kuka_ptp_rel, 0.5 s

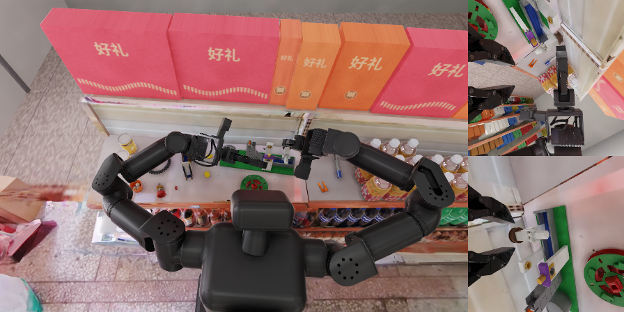R joints -122 -62 112 -121 21 -15 58, 490 -154 139, 53 19 -83, 8 96 27, 46. L joints -71 58 -64 -115 132 48 1, 362 -31 184, -2 -94 -35, -58 -27 76, 37. Camera -167 46 1088, 53 3 -85, 8 -100 1

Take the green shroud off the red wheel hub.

R: GRIP(46.4)
L: PTP_REL {A1 -3.62, A2 -0.09, A3 -4.28, A4 0.47, A5 -14.34, A6 -6.94, A7 -8.80}
L: GRIP(38.2)
